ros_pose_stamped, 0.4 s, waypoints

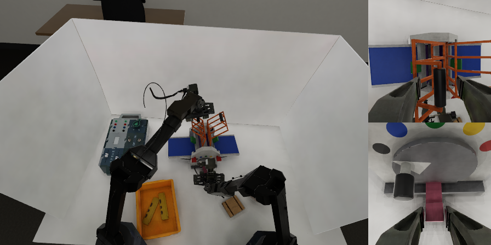R 353 -59 27, 70 9 -71, 12 -99 -1, 23. L 485 7 315, 36 -16 -92, 11 -97 21, 43. Camera -73 63 980, 62 1 -78, 5 -100 3
right_pose: {position: {x: 0.3530, y: -0.0590, z: 0.0268}, orientation: {x: -0.923, y: -0.054, z: -0.381, w: 0.026}}
right_gripper: {position: 0.0234}
left_pose: {position: {x: 0.4848, y: 0.0069, z: 0.3150}, orientation: {x: 0.977, y: 0.075, z: 0.177, w: 0.096}}
left_gripper: {position: 0.0431}

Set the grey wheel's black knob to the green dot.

right_pose: {position: {x: 0.3529, y: -0.0593, z: 0.0275}, orientation: {x: -0.922, y: -0.058, z: -0.382, w: 0.028}}
right_gripper: {position: 0.0383}
left_pose: {position: {x: 0.4849, y: 0.0068, z: 0.3152}, orientation: {x: 0.977, y: 0.075, z: 0.178, w: 0.096}}
left_gripper: {position: 0.0418}
